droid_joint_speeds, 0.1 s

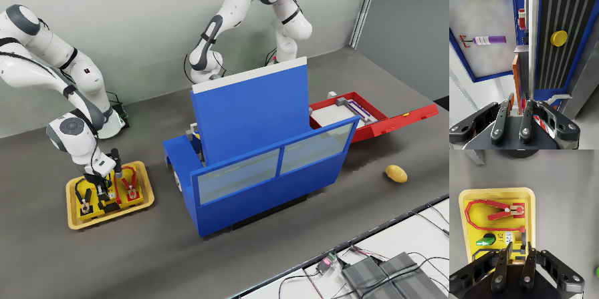R joints 99 -32 -107 -132 -44 132 -63, 508 -583 118, 0 0 -100, 100 -5 0, 37. L joints -78 30 -4 -121 78 82 -60, 333 107 219, 93 37 -1, -1 1 -100, 28. Camera 1335 -459 1077, -64 29 -71, 41 91 0

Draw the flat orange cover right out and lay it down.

[0.00, 0.00, 0.00, 0.00, 0.00, 0.00, 0.00, 0.56, 0.00, 0.01, 0.00, 0.01, -0.01, 0.00, 0.00, 0.67]
